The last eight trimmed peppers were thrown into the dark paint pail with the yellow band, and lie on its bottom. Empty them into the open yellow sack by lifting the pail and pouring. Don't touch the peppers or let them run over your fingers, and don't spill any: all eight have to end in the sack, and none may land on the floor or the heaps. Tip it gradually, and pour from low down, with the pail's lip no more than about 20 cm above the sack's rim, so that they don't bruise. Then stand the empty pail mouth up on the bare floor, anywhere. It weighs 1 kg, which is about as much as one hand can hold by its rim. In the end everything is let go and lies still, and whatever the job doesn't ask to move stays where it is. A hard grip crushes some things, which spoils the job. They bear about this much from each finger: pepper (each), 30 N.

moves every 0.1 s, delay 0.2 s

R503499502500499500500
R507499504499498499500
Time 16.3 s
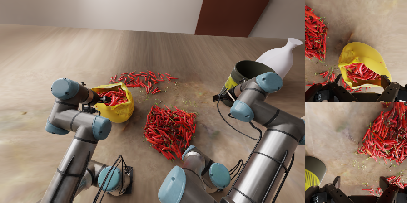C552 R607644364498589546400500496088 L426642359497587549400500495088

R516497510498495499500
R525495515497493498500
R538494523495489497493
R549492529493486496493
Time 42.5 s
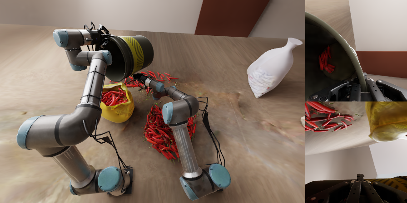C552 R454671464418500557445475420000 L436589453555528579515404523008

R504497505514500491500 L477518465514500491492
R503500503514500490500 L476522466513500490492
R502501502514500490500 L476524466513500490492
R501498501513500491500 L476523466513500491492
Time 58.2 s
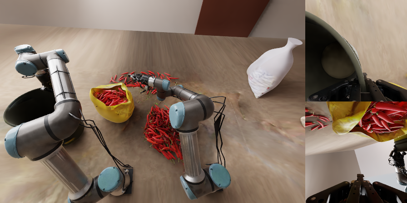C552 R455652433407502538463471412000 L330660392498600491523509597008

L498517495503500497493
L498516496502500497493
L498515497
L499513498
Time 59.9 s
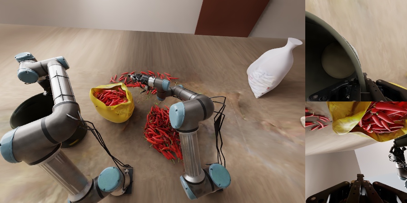C552 R455652433407502538463471412000 L330669390502600495524505597008

L500496500500500500528
L500491499500500500514
L500477499
L500464499
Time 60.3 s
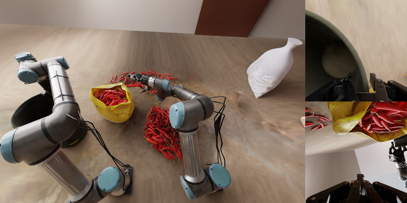C552 R455652433407502538463471412000 L330668390502600495523504597045

L499447499
L499434499
L500432499
L500433499
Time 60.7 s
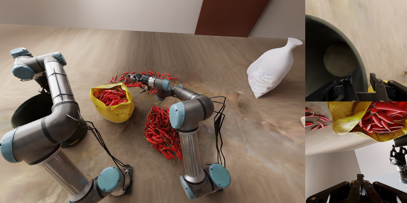C552 R455652433407502538463471412000 L330660390502600496523504597045

L500446499
L500459499
L500474500
L500486500
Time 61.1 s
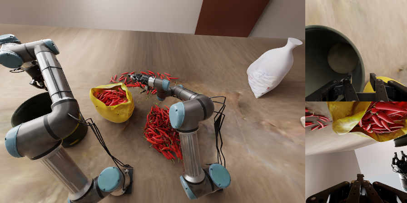C552 R455652433407502538463471412000 L329642390502600496523504597045

L500494500
hold
hold
hold
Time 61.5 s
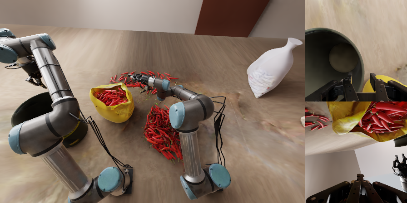C552 R455652433407502538463471412000 L330638390502600496523504597045

hold
hold
hold
hold
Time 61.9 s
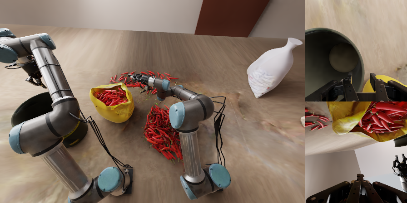C552 R455652433407502538463471412000 L329639390502600495523504597045

hold
hold
hold
hold
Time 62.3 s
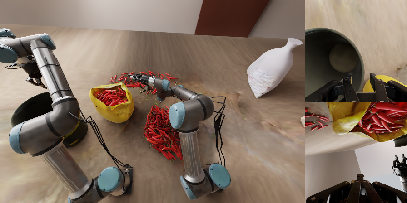C552 R455652433407502538463471412000 L329639390502600495523504597045

hold
hold
hold
hold
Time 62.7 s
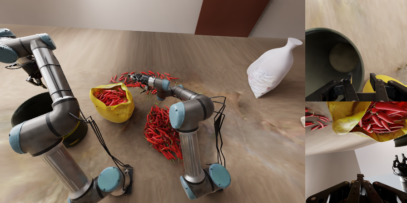C552 R455652433407502538463471412000 L329639390502600495523504597045

hold
hold
hold
hold
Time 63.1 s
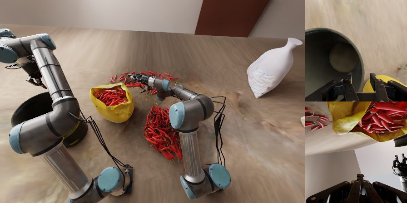C552 R455652433407502538463471412000 L329639390502600495523504597045

done
